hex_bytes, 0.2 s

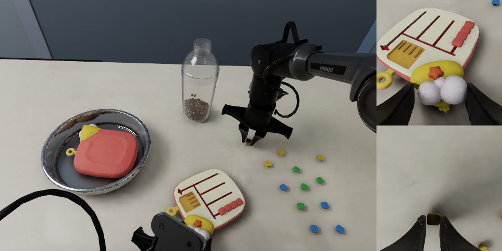R 178 491 416, -1 100 1, 90 1 -44, 12. L 31 485 170, 44 54 72, 85 0 -52, 53. Camera 509, 3 73 68, 100 -4 0

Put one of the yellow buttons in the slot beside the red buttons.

70974B7AD8688038FDFFF800800800800800800D72
